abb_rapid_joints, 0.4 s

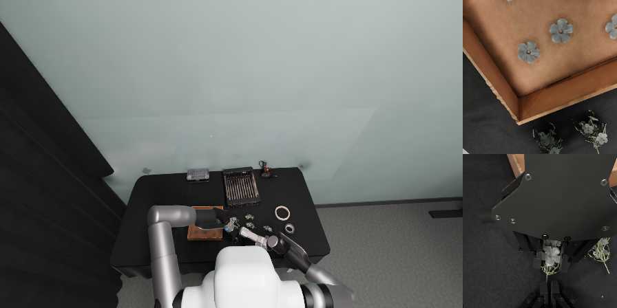R joints 6 41 -44 -110 15 31 25, 325 -25 15, 30 68 -67, 91 -41 0, 3. L joints -98 16 131 -92 131 -20 38, 338 -3 40, -11 -24 -96, 90 -44 0, 19. Camera -63 29 1277, 65 -1 -76, -3 -100 -1
T_ROB_R: MoveAbsJ [5.9,41.1,-44.0,-109.6,15.2,30.6,24.7], vmax, fine, tool0;
T_ROB_R: g_MoveTo 3.5;
T_ROB_L: MoveAbsJ [-97.6,15.7,130.7,-91.7,131.4,-20.5,37.9], vmax, fine, tool0;
T_ROB_L: g_MoveTo 18.9;

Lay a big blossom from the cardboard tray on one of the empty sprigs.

T_ROB_R: g_MoveTo 0.0;
T_ROB_L: MoveAbsJ [-97.3,15.2,130.8,-91.5,131.4,-20.9,37.7], vmax, fine, tool0;
T_ROB_L: g_MoveTo 30.2;
